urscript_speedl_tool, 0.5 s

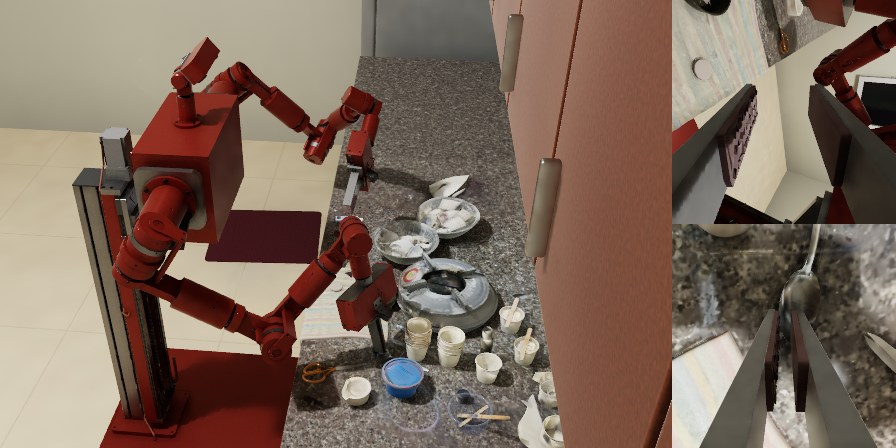R 98 1235 1320, 22 96 -15, -57 0 -82, 6. L 31 1061 1633, -24 44 -87, -13 -90 -42, 30. Camera 1254, 0 56 83, 100 0 0

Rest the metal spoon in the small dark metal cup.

speedl(in_tool([-0.008, 0.006, -0.001, 0.02, -0.01, -0.07]), a=5) # right
rq_move(254) # right
speedl(in_tool([0.000, 0.000, 0.000, 0.00, 0.00, 0.00]), a=5) # left
rq_move(174) # left
